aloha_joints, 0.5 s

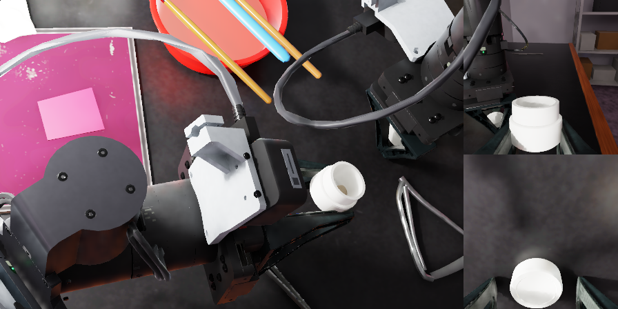R joints -7 107 67 -50 0 -32, 322 -350 16, 0 0 -100, 43 -91 0, 58. L joints -60 132 65 66 22 0, 230 -223 114, 12 -99 -1, -99 -12 1, 31. Camera 3 3 713, 39 -25 -89, -15 -97 20
[-1.053, 2.299, 1.137, 1.154, 0.392, -0.001, 0.32, -0.123, 1.873, 1.175, -0.873, -0.002, -0.562, 0.59]

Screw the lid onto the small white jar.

[-1.053, 2.299, 1.137, 1.154, 0.392, -0.001, 0.19, -0.123, 1.873, 1.169, -0.868, -0.002, -0.562, 0.21]
